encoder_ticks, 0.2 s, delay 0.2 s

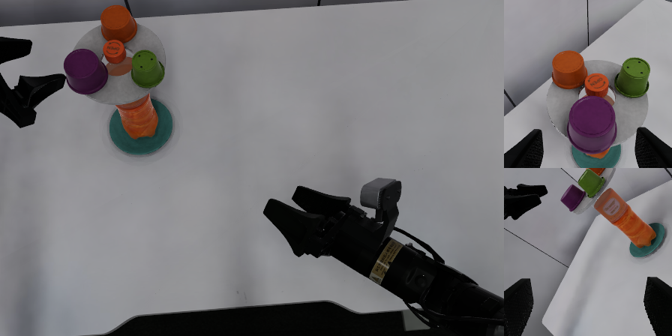R joints 34 74 -20 -25 -41 65, 259 -66 240, 64 75 -15, 42 -51 -75, 78. L joints 14 99 -89 -56 65 82, 453 245 302, 52 -64 -56, -78 -63 0, 65. Camera 31 2 947, 37 -3 -93, -8 -100 0
2437,2888,1816,1768,1585,2784,78,2206,3173,1035,1406,2788,2981,65

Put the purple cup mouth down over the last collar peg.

2437,2888,1816,1768,1585,2784,78,2207,3171,1024,1412,2799,2977,65
